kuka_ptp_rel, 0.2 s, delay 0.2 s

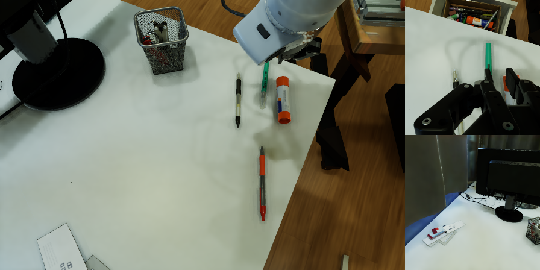R joints 43 32 15 -118 -24 127 -9, 388 -287 84, -40 4 -92, 10 100 0, 24. Camera 811 -398 544, -46 -4 -89, -8 100 0

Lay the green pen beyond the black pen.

PTP_REL {A1 0.43, A2 1.63, A3 -0.56, A4 0.53, A5 -0.53, A6 1.08, A7 0.49}
GRIP(24.4)
